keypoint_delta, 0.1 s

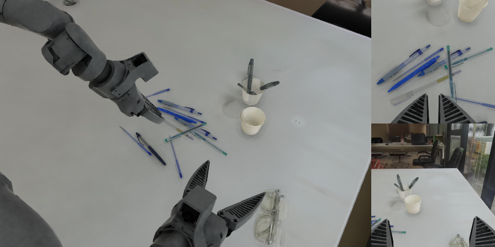R 98 643 326, 54 35 76, 82 -3 -57, 119. L -73 748 573, 45 88 17, 44 -5 -90, 15. Camera 825, 0 81 59, 100 0 0

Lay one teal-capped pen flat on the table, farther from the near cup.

L553491509487509504481505511
